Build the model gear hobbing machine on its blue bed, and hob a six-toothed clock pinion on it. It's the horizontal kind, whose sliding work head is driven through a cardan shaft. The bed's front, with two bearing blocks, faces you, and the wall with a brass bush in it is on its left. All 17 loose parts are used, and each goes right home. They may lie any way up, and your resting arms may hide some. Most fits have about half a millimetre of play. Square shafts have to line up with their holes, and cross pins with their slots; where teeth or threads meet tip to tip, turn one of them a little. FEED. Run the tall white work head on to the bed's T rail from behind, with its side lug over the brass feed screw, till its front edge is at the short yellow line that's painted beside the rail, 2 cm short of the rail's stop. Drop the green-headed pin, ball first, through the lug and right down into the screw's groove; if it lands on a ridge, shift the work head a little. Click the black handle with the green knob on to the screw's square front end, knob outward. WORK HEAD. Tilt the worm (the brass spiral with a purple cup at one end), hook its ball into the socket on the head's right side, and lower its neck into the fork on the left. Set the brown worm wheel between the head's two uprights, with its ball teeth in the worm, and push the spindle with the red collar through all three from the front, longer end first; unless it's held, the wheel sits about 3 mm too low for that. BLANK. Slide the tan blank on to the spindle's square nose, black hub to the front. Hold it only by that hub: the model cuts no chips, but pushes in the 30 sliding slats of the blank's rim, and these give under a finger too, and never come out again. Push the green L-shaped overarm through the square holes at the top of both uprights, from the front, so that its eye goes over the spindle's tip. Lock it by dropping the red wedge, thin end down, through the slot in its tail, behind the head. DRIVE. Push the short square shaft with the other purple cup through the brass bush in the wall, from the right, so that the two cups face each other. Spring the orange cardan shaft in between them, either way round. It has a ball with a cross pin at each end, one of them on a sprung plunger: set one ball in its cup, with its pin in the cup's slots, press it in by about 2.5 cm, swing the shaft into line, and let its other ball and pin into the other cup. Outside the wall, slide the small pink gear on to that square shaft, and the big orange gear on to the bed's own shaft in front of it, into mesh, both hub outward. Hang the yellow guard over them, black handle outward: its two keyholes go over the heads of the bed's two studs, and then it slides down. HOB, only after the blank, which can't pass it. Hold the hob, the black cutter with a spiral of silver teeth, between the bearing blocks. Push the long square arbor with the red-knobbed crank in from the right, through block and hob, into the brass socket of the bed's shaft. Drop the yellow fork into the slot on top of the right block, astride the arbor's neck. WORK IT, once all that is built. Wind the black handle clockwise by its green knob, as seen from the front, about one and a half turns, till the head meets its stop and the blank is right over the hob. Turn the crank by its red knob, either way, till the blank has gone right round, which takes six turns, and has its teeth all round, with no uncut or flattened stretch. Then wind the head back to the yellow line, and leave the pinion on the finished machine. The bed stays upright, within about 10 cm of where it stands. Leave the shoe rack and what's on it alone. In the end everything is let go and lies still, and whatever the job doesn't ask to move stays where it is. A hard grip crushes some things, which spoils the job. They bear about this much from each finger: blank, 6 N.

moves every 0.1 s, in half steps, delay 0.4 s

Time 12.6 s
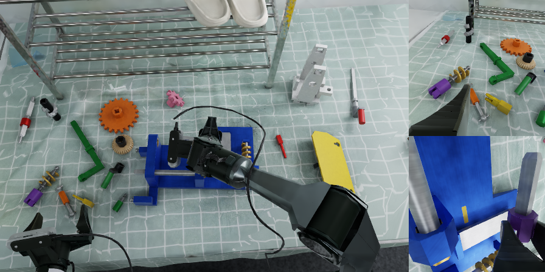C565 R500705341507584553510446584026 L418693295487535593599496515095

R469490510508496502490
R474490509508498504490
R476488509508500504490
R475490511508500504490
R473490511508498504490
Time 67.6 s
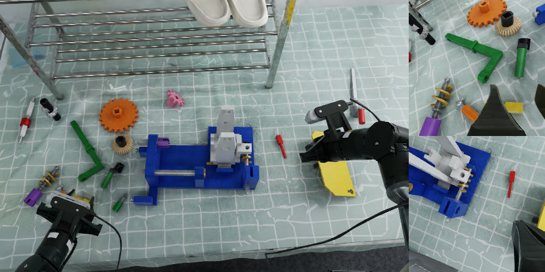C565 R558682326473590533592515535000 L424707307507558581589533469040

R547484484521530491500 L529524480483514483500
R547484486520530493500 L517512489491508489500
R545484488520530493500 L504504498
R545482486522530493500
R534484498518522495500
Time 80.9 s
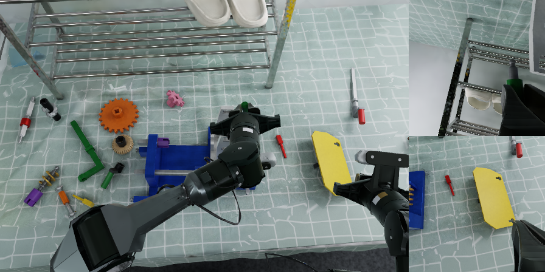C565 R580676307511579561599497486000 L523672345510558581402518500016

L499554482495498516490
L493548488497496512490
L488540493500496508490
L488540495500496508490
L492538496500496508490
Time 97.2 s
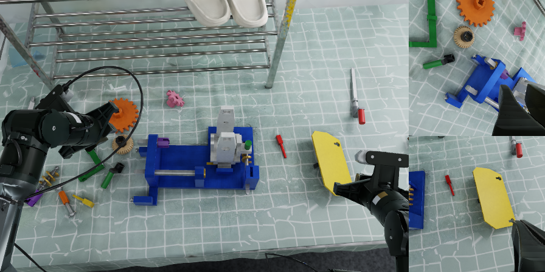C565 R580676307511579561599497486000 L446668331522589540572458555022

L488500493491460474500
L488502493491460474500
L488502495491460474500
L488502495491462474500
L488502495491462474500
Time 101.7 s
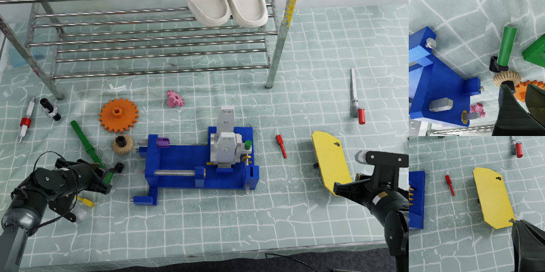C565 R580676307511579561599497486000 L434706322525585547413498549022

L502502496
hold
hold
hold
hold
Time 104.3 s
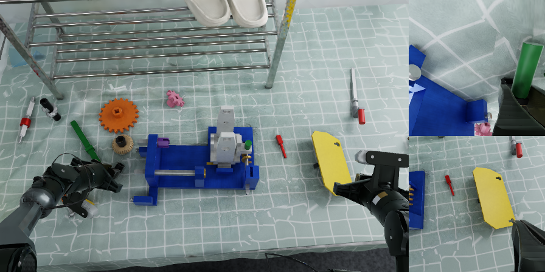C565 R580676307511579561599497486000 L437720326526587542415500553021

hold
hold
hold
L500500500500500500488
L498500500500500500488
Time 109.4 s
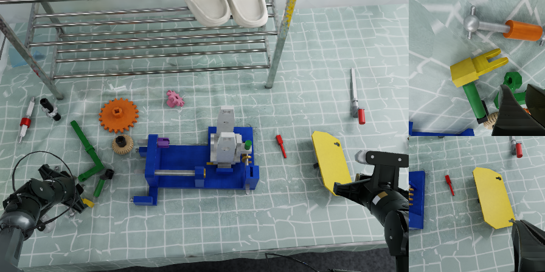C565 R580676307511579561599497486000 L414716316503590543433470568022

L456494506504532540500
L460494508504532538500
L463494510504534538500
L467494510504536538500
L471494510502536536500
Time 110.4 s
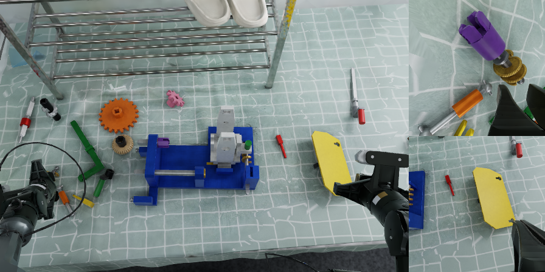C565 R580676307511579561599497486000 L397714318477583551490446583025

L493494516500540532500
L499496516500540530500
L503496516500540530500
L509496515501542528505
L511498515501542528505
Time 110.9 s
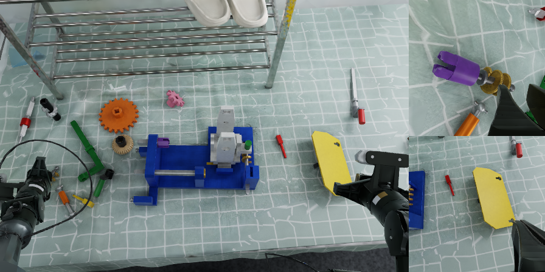C565 R580676307511579561599497486000 L393712321473577558523447581025

L517500515501542526500
L521500515501542524500
L523500513501542524500
L527502511501544524500
L532504510501546524500
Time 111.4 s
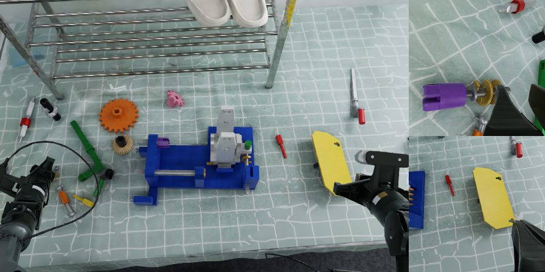C565 R580676307511579561599497486000 L394710324474571565555455571029

L536506508501546522500
L540506506499546522508
L542508504499546520508
L546510500499546518500
L548510497501548518500
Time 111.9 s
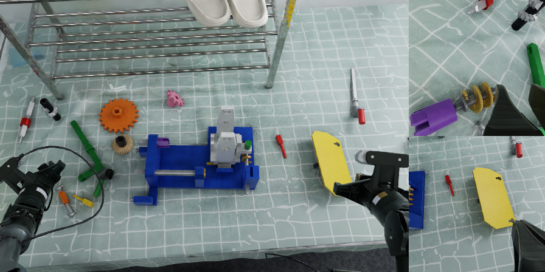C565 R580676307511579561599497486000 L397709326482567572579466551029

L552512495501548516500
L552512493499548516500
L557514489499548514500
L557516485499548512500
L561516479499548510500
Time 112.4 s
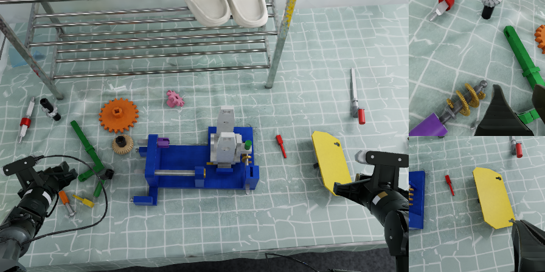C565 R580676307511579561599497486000 L404709327495565576595480524037

L561516477499550510500
L562516473500548508500
L562514471500548508500
L560516467498546506500
L556514467498542504500
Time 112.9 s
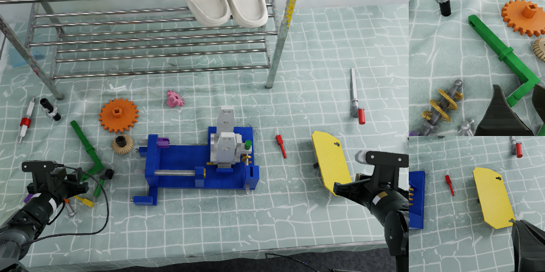C565 R580676307511579561599497486000 L414711325511566575599491493037

L548512470498534500500
L539510474500528498500
L533508478500522498500
L531508480498518496500
L529508482498516496500
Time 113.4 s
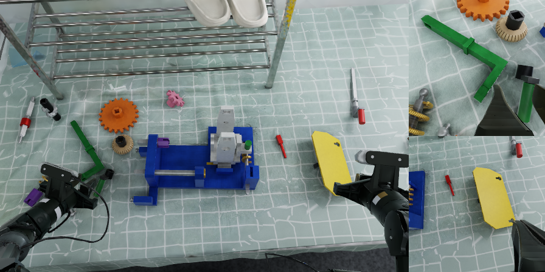C565 R580676307511579561599497486000 L423713319528568568593499463037

L527506481498516496500
L527506481498516496500
L527508481498514496500
L523506485498510494500
L519504489498508494500
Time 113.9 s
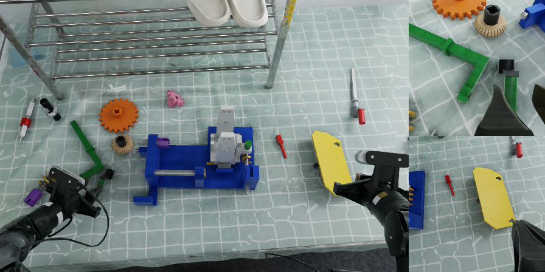C565 R580676307511579561599497486000 L428714316535568565588501452037

L514504493498506494500
L514504493498504494500
L512502495498502494500
L512502495498502494500
L510502495
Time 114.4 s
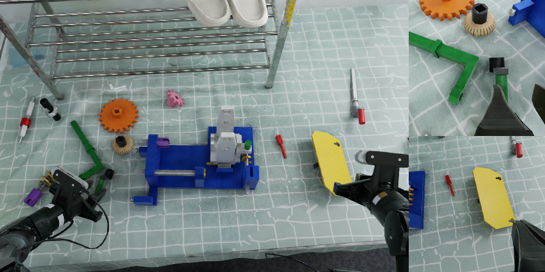C565 R580676307511579561599497486000 L430714315538568562584501446037

L508502496
L504502498
hold
hold
hold
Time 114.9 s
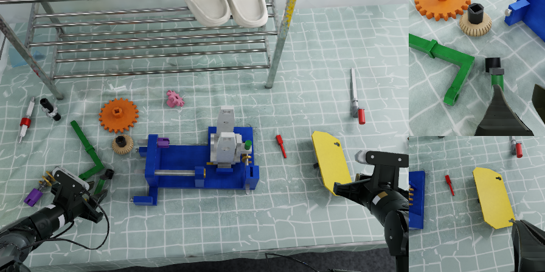C565 R580676307511579561599497486000 L431714314540568562584500445037

hold
L499506524504494500500
L497512548506486498500
L494510544506488500500
L490518546504486504500
L492522544504488504500
L494520542504490506500
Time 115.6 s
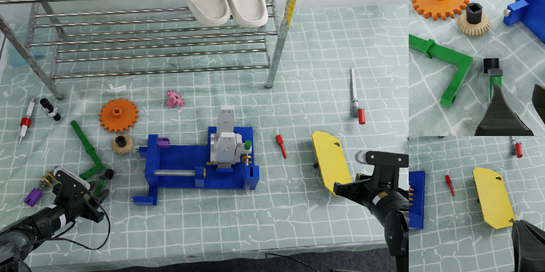C565 R580676307511579561599497486000 L432715315541567562584498446037

L494516538504494504500
L498512534504496504500
L501510528
L503508526
L503506524
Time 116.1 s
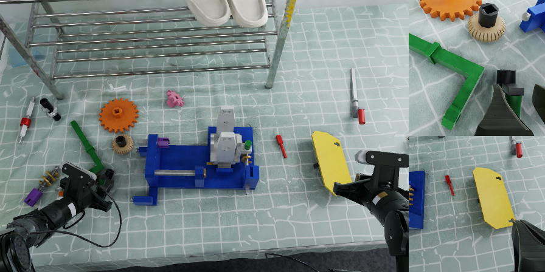C565 R580676307511579561599497486000 L433720322537566566588498452037

L503506524
L499502520
L497500512502502502500
L498500504
L500498504
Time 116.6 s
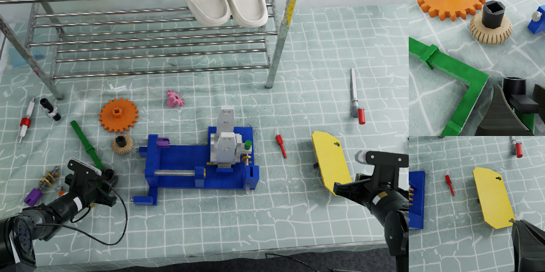C565 R580676307511579561599497486000 L434723326536566566588498453037

L502496504
L500496506
L500496506
L500496506
L500496506
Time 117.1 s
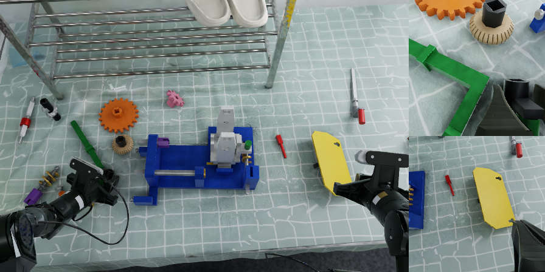C565 R580676307511579561599497486000 L434724326536566566588499453037

L500496504
L500496504
L500496504
L500498504
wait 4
L500500500500500500463
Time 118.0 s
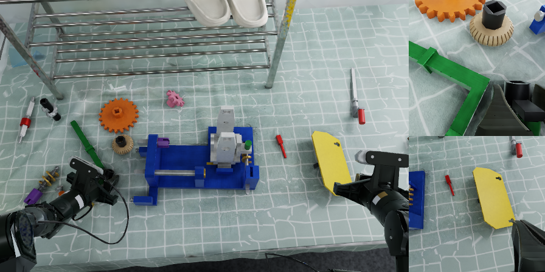C565 R580676307511579561599497486000 L434724327536566566588499452037

L500500500500500500463
L500500500500500500478
L500500500500500500479
L500500500500500500479
hold
L504468498498502500490
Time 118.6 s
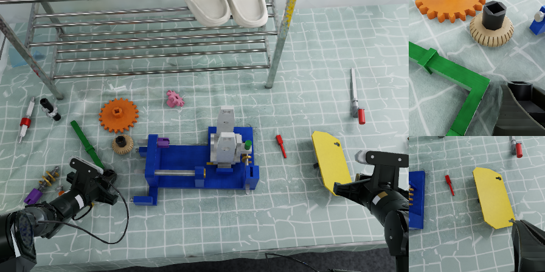C565 R580676307511579561599497486000 L434724327536566566588499452022

L508438496496502502490
L529430488490500503490
L547442476486498507490
L555444475490492507490
L551436481498486508490
L548418507508478502490
L546402533518472497490
L549398551521466489490
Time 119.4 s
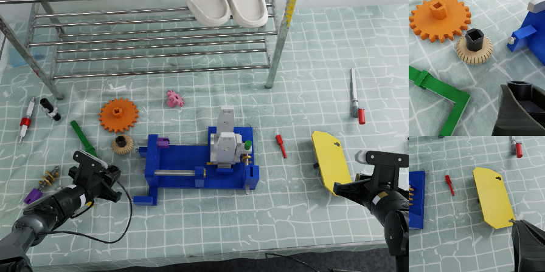C565 R580676307511579561599497486000 L441713325537569562586499450022

L551402559519462485490
L563412555513462481490
L573420550507462480490
L577452530497466486490
L573476512488470491490
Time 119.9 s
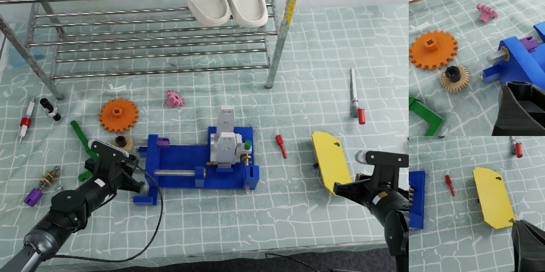C565 R580676307511579561599497486000 L455696328531564570591502458022

L564492499484474495490
L561504485482478499490
L562514473480482501490
L560518467478484503490
L556522459476486505490
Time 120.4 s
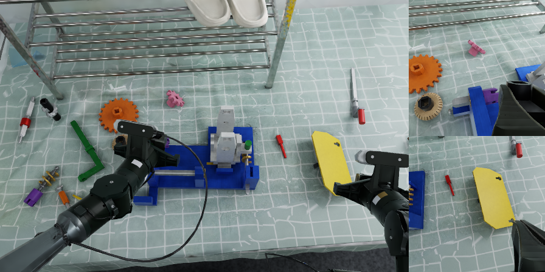C565 R580676307511579561599497486000 L474683336524559577597492476022

L555524453476488507490
L551526449476490507490
L549528445476492509490
L547530440476492509490
L543530440477494509490
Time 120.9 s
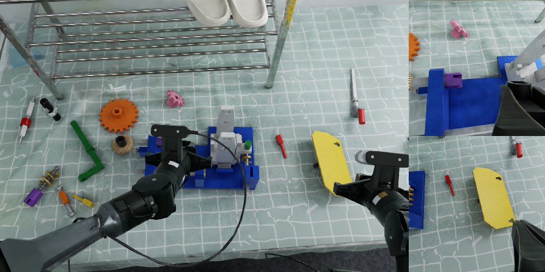C565 R580676307511579561599497486000 L489686330518570569598489486022

L541532438477494511490
L541532436477496511490
L539532436477496511490
L539536438479498511490
L541540440479496511490
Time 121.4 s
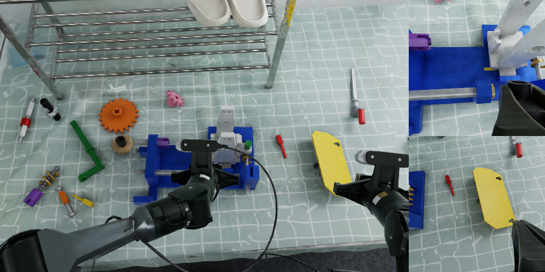C565 R580676307511579561599497486000 L502692318513581557599491491022

L539540444481496511490
L540548458483496511490
L536552470485494509490
L531550480490494507490
L523540485492494508490
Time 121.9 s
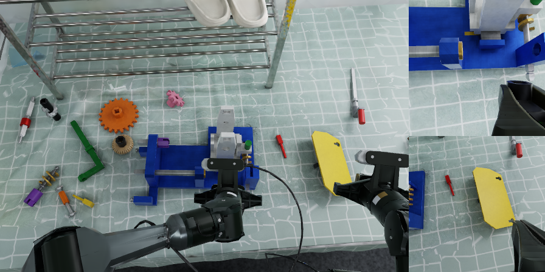C565 R580676307511579561599497486000 L513700306508589545600495492022

L514530497494494506490
L508520506494494504490
L503516512496494504490
L501512514496494504490
L499510514498496506490
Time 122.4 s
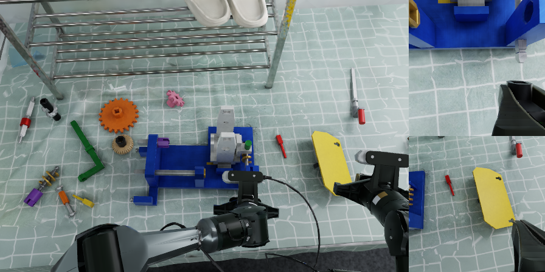C565 R580676307511579561599497486000 L522711301504593538600498493022

L495510514498496506490
L493510514498496506490
L495510512498496506490
L493506510498496504490
L492502506498496504490
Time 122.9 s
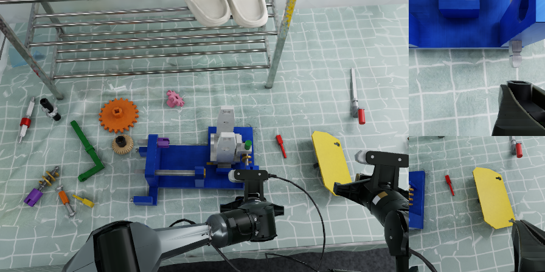C565 R580676307511579561599497486000 L525715303504593535600498495022

L488498503498496504490
L490496501
L488496501
L488496501
L490498501
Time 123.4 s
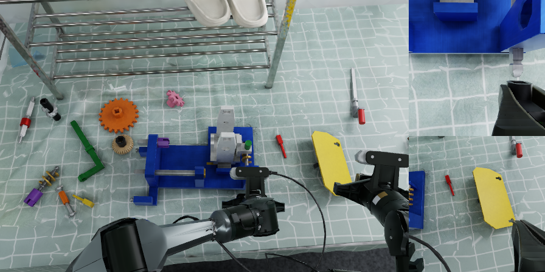C565 R580676307511579561599497486000 L526717305503594535600499495022

L494498502
hold
hold
hold
hold
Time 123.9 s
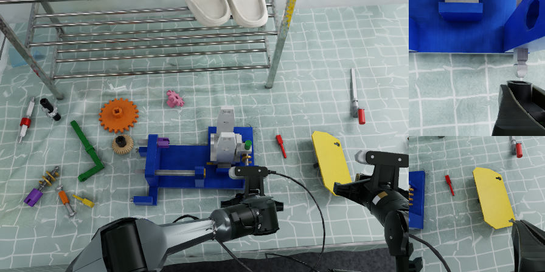C565 R580676307511579561599497486000 L525717305501594534600500497022

L506498504500500496490
L510496507498500494490
L512496507496500492490
L506496504498498496490
L500498502
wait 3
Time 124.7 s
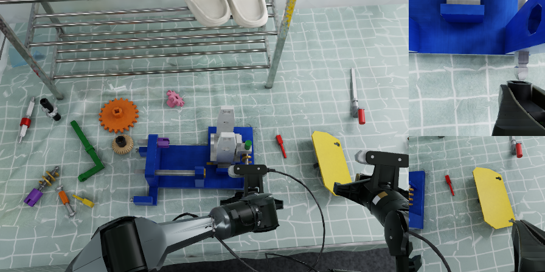C565 R580676307511579561599497486000 L525716305501595533600500498022

hold
L500500504
L500500508
L499500510500500500490
L501500510
L504498506
L506498504
L504500504
L504502502
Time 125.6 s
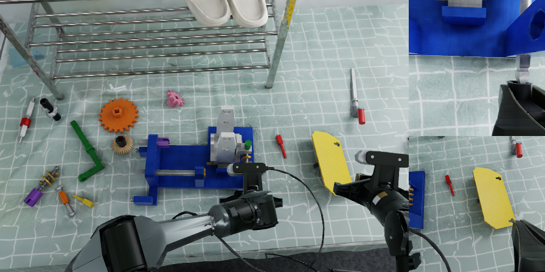C565 R580676307511579561599497486000 L524716306501595532600499498022

L504500502
L504502502
hold
hold
hold
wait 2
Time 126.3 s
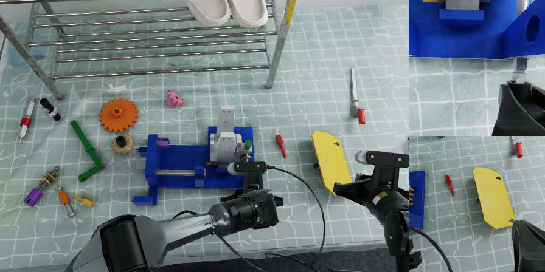C565 R580676307511579561599497486000 L525716307502595532600499498022

L500498508
L499496516504500500490
L497496518
L497496516
L497494514
L497492518506500500490
L499492522506500498490
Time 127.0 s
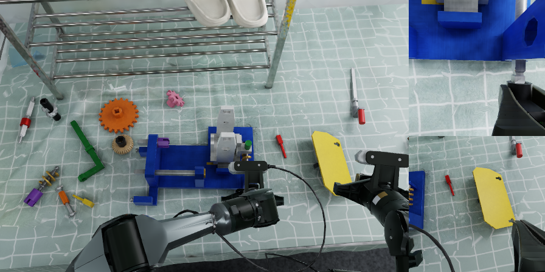C565 R580676307511579561599497486000 L525716307502595532600499498022

L497492524
L497494524502498498490
L497494524
L495494524
L495492526502498500490
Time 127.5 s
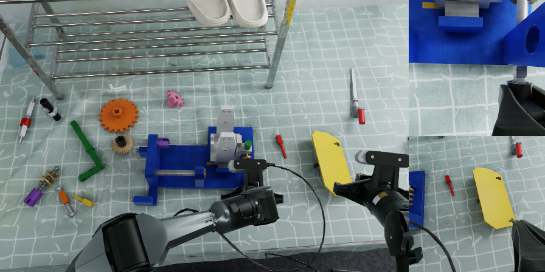C565 R580676307511579561599497486000 L525716309502594533600499498022

L494494530
L494490536506498500490
L494488538508500500490
L494486536510500499490
L492484536510500499490
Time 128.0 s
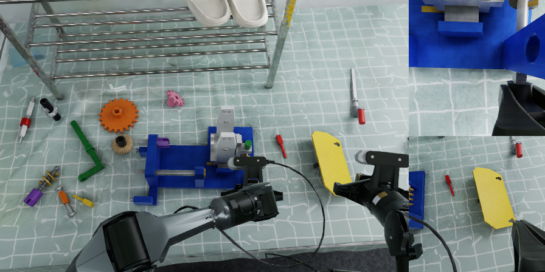C565 R580676307511579561599497486000 L525716310502595532600499498022

L492482540510498499490
L490478546512498497490
L487476551514498497490
L487478549512498497490
L489478550512498497490
L490480542510498499490
L490484534508498498490
L489486527508498498490
L491488524506498500490
L491490516
L491494510504498502490
L491494510
L492496504502500502490
L496498498
L496498498
L496500494500502502490
L497500490
L497502488
L498500492
L500496496500500500490
L500496496
L500496496
L500496496
L500496496
L500498496
L500498496
L500498496
L500498496
L500498496
L500498496
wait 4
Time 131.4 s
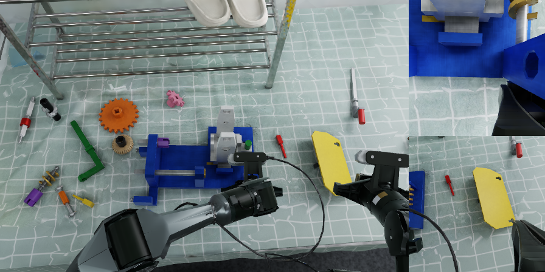C565 R580676307511579561599497486000 L525716312502595532600499498022

L500500500500500500518
L500500500500500500518
L500500500500500500514
hold
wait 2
L492456492500502498500
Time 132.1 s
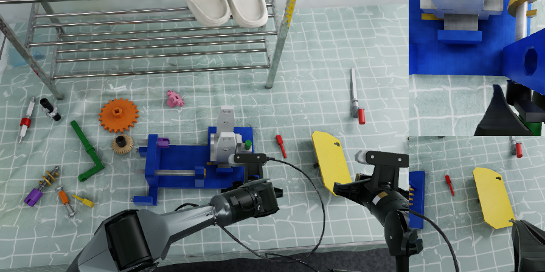C565 R580676307511579561599497486000 L525716312502595532600499498038

L485410481
L465386488498508494505
L446382497498510492505
L434390504499514490500
L424400506501514490500
L413412507503516490500
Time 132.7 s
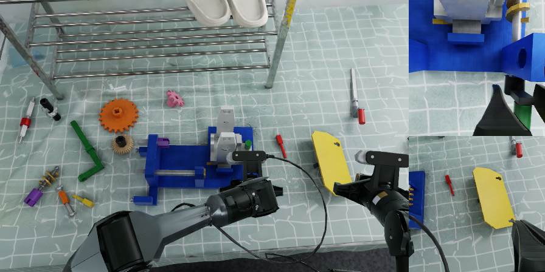C565 R580676307511579561599497486000 L524708311503594533600498498039

L409418511505516490500
L415440516504514494500
L423458522504512496500
L429470524504512500500
L429478524504510500500
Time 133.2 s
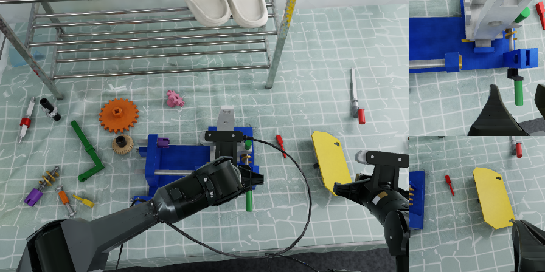C565 R580676307511579561599497486000 L510683311514593534599489489043

L425482524504510502500
L423486524506508502500
L423488524506508504500
L423492524506508504500
L423492524506508504500
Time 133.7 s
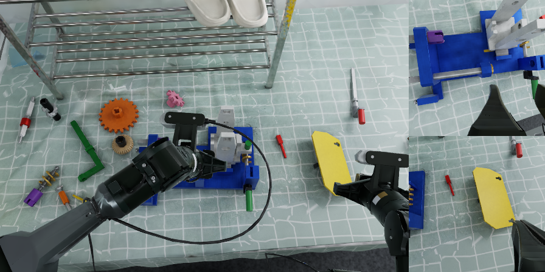C565 R580676307511579561599497486000 L493672316518592536598487483043

L451498515504506502500
L449500513504506504500
L439500513504504504500
L425498516506506506500
L449500511504504504500
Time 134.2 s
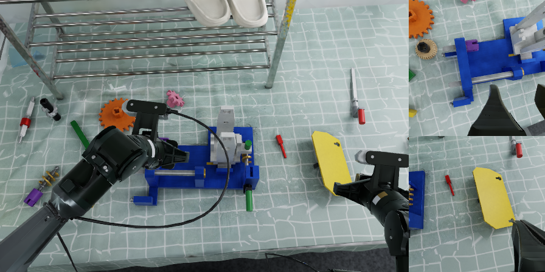C565 R580676307511579561599497486000 L475668320516591538597491479043

L447502509504504504500
L438504507504504506500
L422504506504504508500
L418504504505506510500
L416506500505506510500
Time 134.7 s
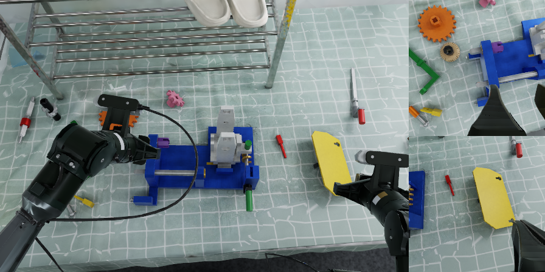C565 R580676307511579561599497486000 L462667322513591540597496477043

L416508498505504510500
L448506501504504506500
L448508499504504506500
L438510495502504508500
L422512492503504510500
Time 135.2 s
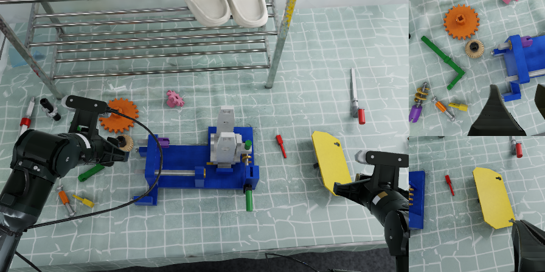C565 R580676307511579561599497486000 L445667322508590542597503476043

L448510495502504508500
L448516493500506508500
L438520491500506508500
L425524486499506510500
L448518491500506506500
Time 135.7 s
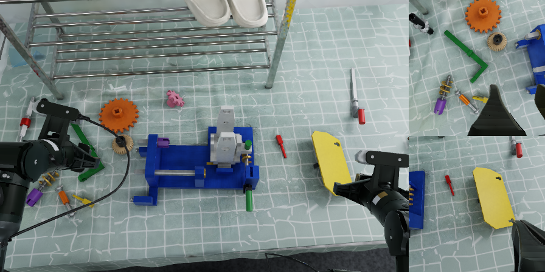C565 R580676307511579561599497486000 L430668320502590543596510475043

L450526493498508506500
L442534493496508504500
L430542490492508506500
L448534495494506504500
L450542499492508498500
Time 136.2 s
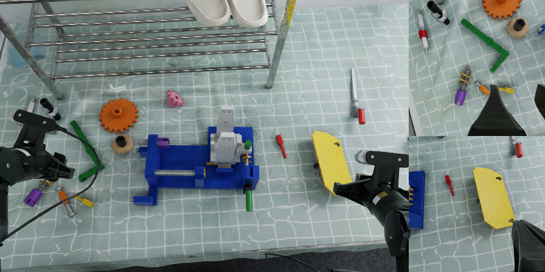C565 R580676307511579561599497486000 L418671317498591542595515472043

L444554499490508493500
L436564497488512493500
L456550500492508494500
L458552500492508492500
L454562502491508485500
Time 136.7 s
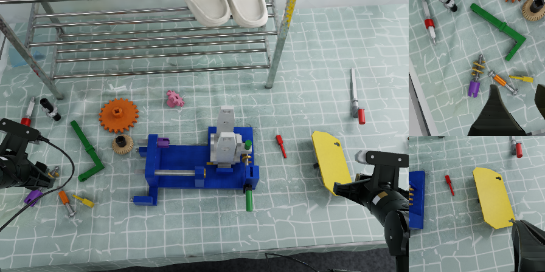C565 R580676307511579561599497486000 L406676314497593538593516467043

L446574499489510483500
L448582495491510479500
L450582493493510478500
L456578494495510478500
L468558496497506484500
